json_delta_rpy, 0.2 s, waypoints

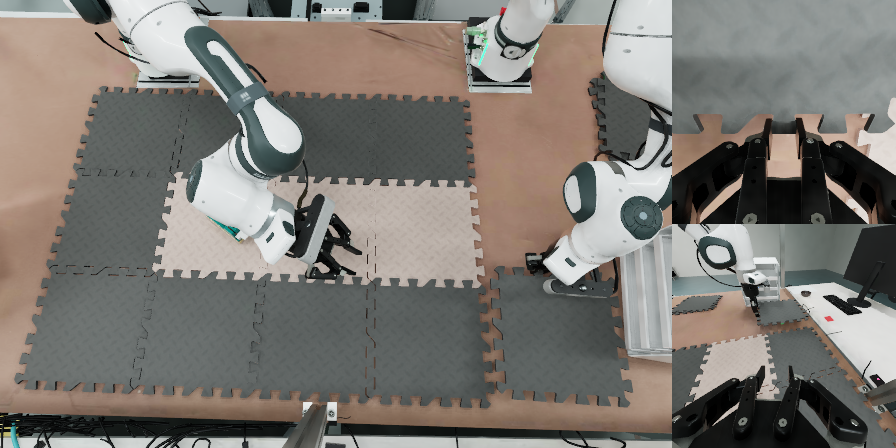R 677 68 231, 23 76 -61, 96 -29 0, 42. L 650 524 76, 2 -1 -100, -5 -100 1, 25. Camera 872 45 1041, -32 -2 -95, -2 100 -1

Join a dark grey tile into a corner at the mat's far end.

{"right": {"position": {"x": -0.2, "y": -0.2, "z": -0.2}, "rotation": {"roll": 0.0, "pitch": 0.1, "yaw": -0.1}}, "left": {"position": {"x": 20.1, "y": -12.6, "z": -26.7}, "rotation": {"roll": 0.6, "pitch": 1.2, "yaw": 1.6}, "grip": 0.01}}
